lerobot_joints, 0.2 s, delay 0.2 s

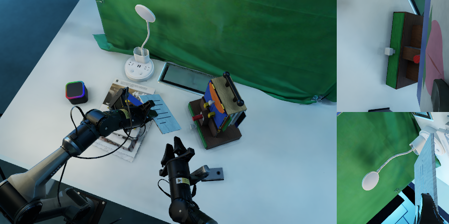R joints 72 92 -54 80 -43 71, 275 54 222, 85 43 -32, -51 48 -72, 36. L joints -21 73 -61 -18 37 -56, 341 153 243, 60 -41 -69, 51 -47 72, 4. Camera 31 -19 1020, 39 15 -91, 35 -94 0
{"right_j1.pos": 71.8, "right_j2.pos": 91.6, "right_j3.pos": -53.7, "right_j4.pos": 79.8, "right_j5.pos": -43.1, "right_j6.pos": 70.9, "right_grip.pos": 36, "left_j1.pos": -20.8, "left_j2.pos": 73.1, "left_j3.pos": -61.1, "left_j4.pos": -18.1, "left_j5.pos": 36.8, "left_j6.pos": -56.0, "left_grip.pos": 4}

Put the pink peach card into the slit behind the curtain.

{"right_j1.pos": 71.0, "right_j2.pos": 91.7, "right_j3.pos": -54.7, "right_j4.pos": 81.7, "right_j5.pos": -42.0, "right_j6.pos": 69.2, "right_grip.pos": 36, "left_j1.pos": -21.2, "left_j2.pos": 73.3, "left_j3.pos": -61.4, "left_j4.pos": -17.2, "left_j5.pos": 36.7, "left_j6.pos": -57.1, "left_grip.pos": 0}
